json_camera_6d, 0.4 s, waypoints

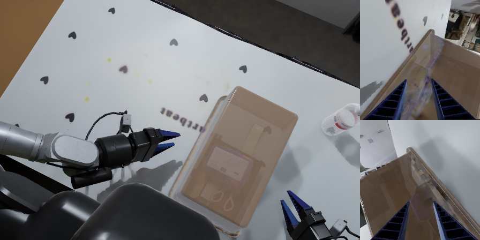R 300 218 982, -27 -71 65, -17 70 69, 46. L -17 57 1028, 80 -19 56, 35 -61 -71, 47. Camera 1105, 0 -24 -97
{"right": {"position": [0.300, 0.218, 0.982], "rotation": [0.947, -0.074, 0.314, -0.175, 0.700, 0.693], "gripper": 0.046}, "left": {"position": [-0.017, 0.057, 1.028], "rotation": [-0.476, -0.770, 0.425, 0.355, -0.610, -0.708], "gripper": 0.047}}

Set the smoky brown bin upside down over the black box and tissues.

{"right": {"position": [0.315, 0.212, 0.958], "rotation": [0.949, -0.074, 0.305, -0.166, 0.705, 0.689], "gripper": 0.045}, "left": {"position": [-0.020, 0.038, 1.002], "rotation": [-0.472, -0.770, 0.429, 0.349, -0.610, -0.711], "gripper": 0.045}}
